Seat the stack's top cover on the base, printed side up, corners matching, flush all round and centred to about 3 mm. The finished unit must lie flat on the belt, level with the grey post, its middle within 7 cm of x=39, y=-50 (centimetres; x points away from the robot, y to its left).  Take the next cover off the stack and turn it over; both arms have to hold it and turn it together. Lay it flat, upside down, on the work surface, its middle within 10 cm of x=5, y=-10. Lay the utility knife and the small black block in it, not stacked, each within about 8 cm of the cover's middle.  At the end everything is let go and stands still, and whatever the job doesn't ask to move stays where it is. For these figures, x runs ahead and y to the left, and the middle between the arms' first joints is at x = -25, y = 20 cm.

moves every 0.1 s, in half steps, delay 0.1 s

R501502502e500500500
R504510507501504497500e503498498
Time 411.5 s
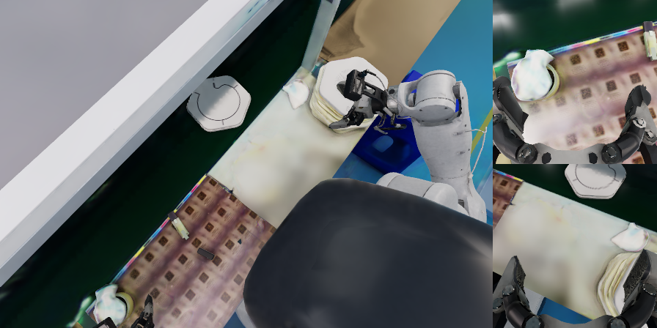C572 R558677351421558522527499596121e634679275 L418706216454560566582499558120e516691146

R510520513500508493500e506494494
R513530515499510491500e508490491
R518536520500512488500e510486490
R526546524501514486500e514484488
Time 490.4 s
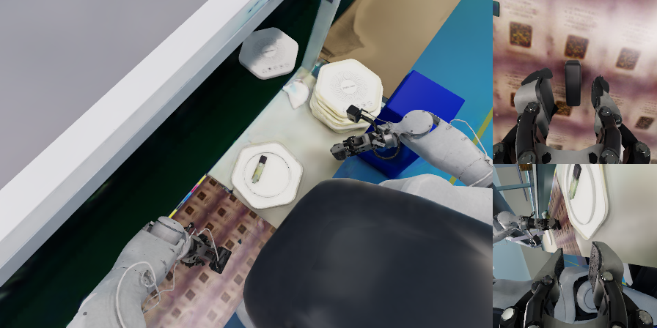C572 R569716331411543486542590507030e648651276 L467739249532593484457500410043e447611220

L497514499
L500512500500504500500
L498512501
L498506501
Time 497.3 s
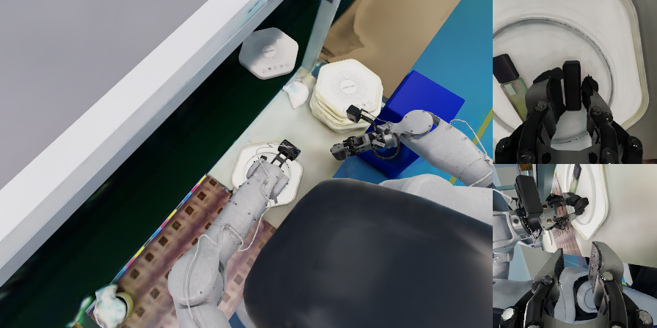C572 R569716331411543486542590507030e648651276 L528742317523593528578500437019e473660236

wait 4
L500500500500500500518
L500500500500500500518
L500500500500500500515
hold
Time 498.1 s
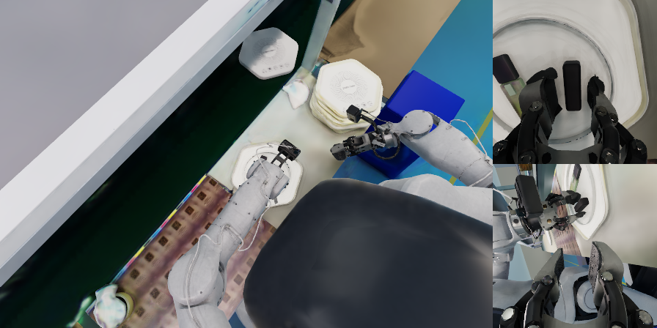C572 R569716331411543486542590507030e648651276 L528742317523593528578500437034e473659236

L500480500
L500460500
L480440486
L461432469e436486470
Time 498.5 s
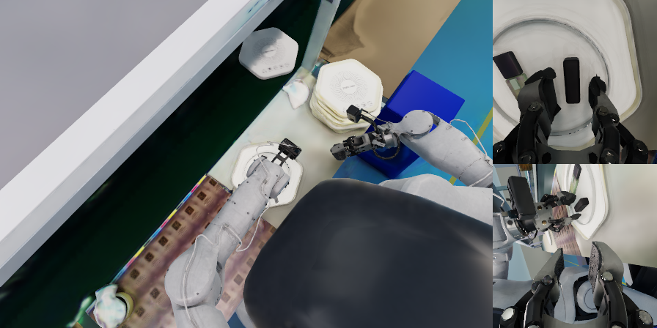C572 R569716331411543486542590507030e648651276 L527737316523593527578500437036e470658235

L448430463e429482460
L456428463
L472454479
L491482496
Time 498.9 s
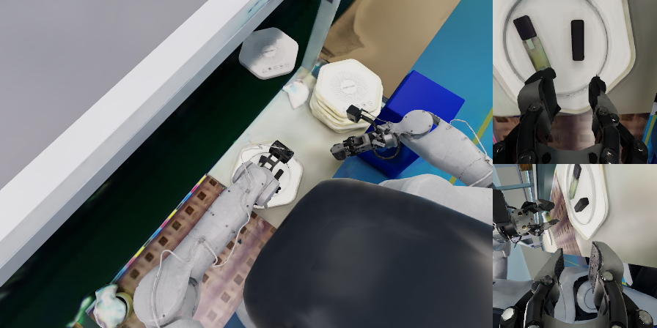C572 R569716331411543486542590507030e648651276 L518725310523593528578500437036e459654229

L504496500
L502498499
hold
hold
hold
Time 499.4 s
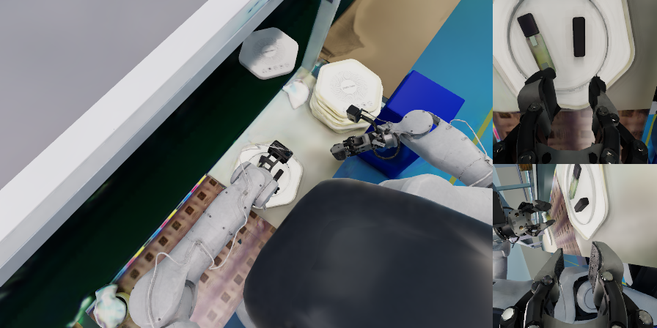C572 R569716331411543486542590507030e648651276 L518723309523593528578500437036e458653229

hold
hold
hold
hold
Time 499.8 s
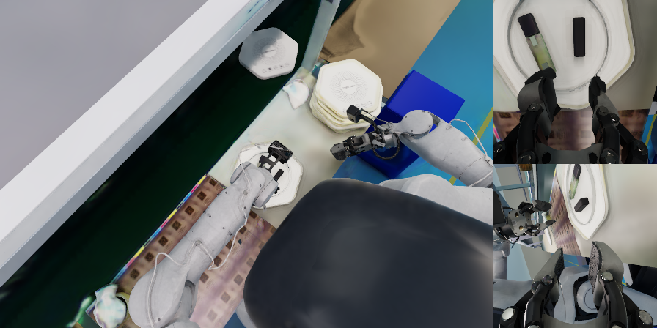C572 R569716331411543486542590507030e648651276 L518723309523593528578500437036e457653228

hold
hold
hold
hold
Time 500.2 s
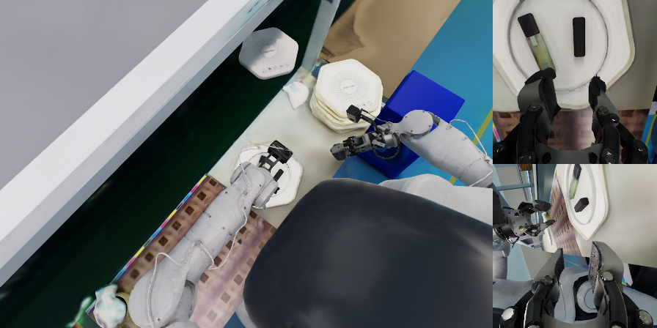C572 R569716331411543486542590507030e648651276 L518723309523593528578500437036e457653228

hold
hold
hold
hold
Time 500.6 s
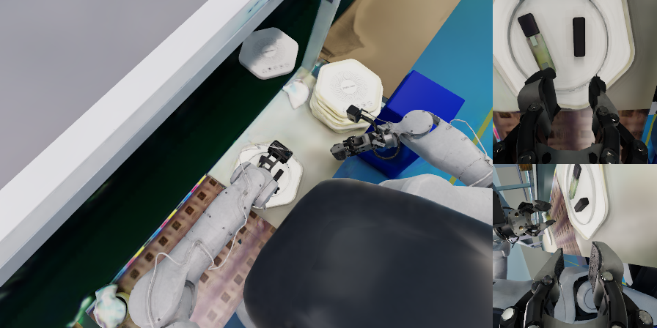C572 R569716331411543486542590507030e648651276 L518723309523593528578500437036e457653228

done
